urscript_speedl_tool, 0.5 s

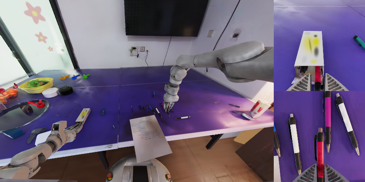R 251 548 559, -1 100 3, 99 0 12, 9. L -415 586 433, -2 50 86, 100 -1 3, 21. Base. Camera 610, 0 55 84, 100 -1 0

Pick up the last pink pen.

speedl(in_tool([0.001, 0.000, -0.007, 0.00, 0.00, 0.00]), a=5) # right
rq_move(255) # right
speedl(in_tool([-0.023, -0.003, -0.057, 0.02, -0.03, 0.02]), a=5) # left
rq_move(207) # left
set_base([0.000, 0.000, 0.000])
